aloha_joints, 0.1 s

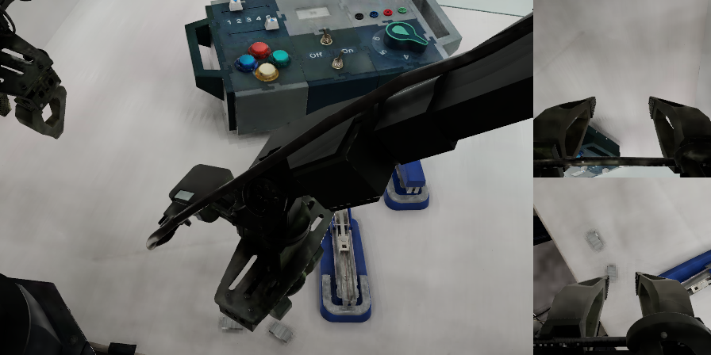R joints 68 20 27 -1 42 6, 128 50 57, 1 0 -100, 89 -46 1, 30. L joints 15 -17 50 -8 47 40, 253 338 163, 18 -5 -98, 33 94 2, 68. Camera -104 37 567, 60 7 -80, 11 -99 0
[0.265, -0.289, 0.873, -0.145, 0.829, 0.690, 1.00, 1.187, 0.357, 0.471, -0.021, 0.730, 0.107, 0.44]

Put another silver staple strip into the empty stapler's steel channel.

[0.265, -0.289, 0.873, -0.145, 0.829, 0.690, 1.00, 1.190, 0.371, 0.479, -0.016, 0.714, 0.108, 0.45]
